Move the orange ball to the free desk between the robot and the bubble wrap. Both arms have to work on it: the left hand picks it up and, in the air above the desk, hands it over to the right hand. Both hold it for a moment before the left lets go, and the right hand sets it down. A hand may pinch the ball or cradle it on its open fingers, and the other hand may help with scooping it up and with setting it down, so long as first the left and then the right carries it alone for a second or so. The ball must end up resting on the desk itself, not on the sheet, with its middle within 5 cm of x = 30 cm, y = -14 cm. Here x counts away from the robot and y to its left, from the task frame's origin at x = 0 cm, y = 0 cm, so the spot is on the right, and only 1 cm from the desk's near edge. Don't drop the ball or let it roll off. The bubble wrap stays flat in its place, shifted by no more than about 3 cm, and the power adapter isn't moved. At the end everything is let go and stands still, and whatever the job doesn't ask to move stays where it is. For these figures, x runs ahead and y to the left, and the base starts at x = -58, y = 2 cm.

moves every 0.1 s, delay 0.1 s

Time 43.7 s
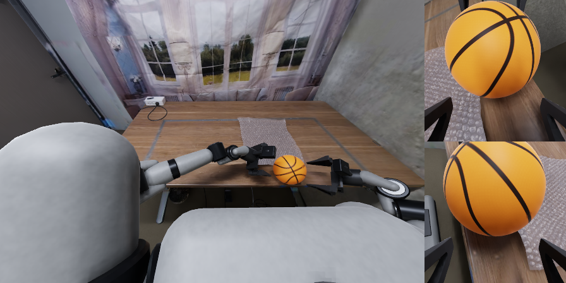C545 R597615317429555543530468590089e594592213 L562615327588546487470532410090e444578286

R511492490 L484492502
R509494492 L487493503
R508495493 L489494502
R507495494 L490494502
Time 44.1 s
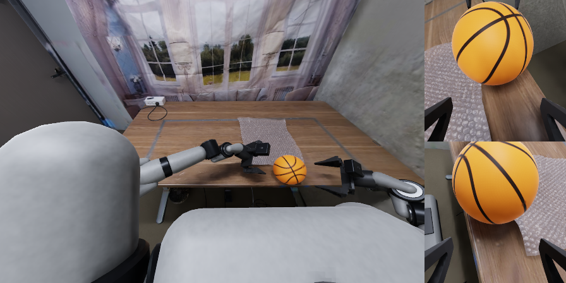C545 R602612314429555543530468590089e594592213 L557612327588547487470532410090e440575285

R506495494 L491494501
R506495494e504493495 L491495502
R506496494e505492495 L492494501
R505497495 L493495501
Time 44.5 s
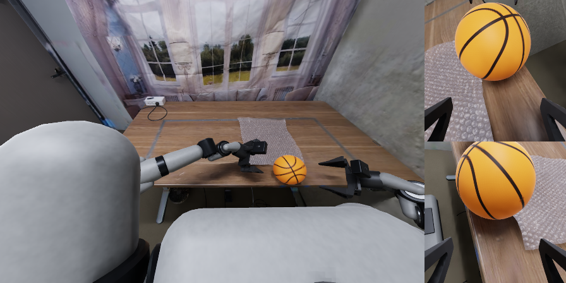C545 R604611313428555543530468590089e595591212 L554611328588547487470532410090e437573285

R502498496 L495496501
R502498498 L497498500
R501499498 L498498500
R501499498 L498498500
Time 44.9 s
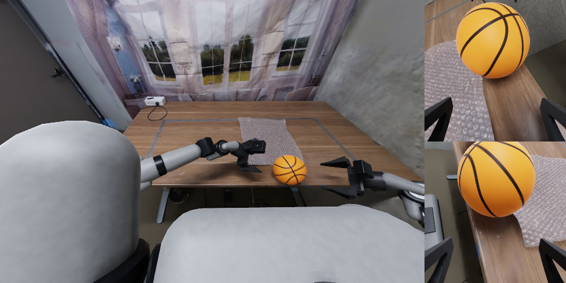C545 R605610312428555543530468590089e596590212 L553610328587547487470532410090e436573284

R501499498 L498498500
R501499498 L498498500
L499498501
hold
hold
